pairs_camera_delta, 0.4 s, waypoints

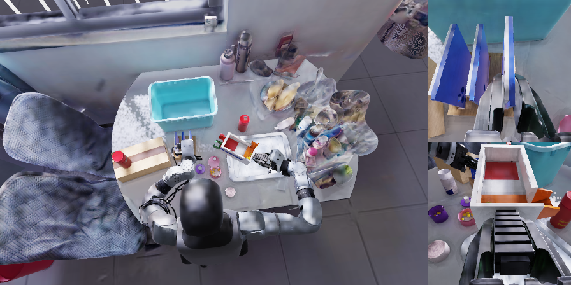R 178 61 944, -85 -27 46, 45 -82 34, 22. L -110 19 1035, -3 -56 83, 100 -3 1, 8. Camera 1068, -1 -37 -93

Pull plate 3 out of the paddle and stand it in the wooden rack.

R: position x=+0 y=+0 z=+0 rotation rx=+0.0 ry=-0.1 rz=+0.0 grip=-22 | L: position x=+0 y=-1 z=+10 rotation rx=-2.8 ry=+0.3 rz=-0.3 grip=-8
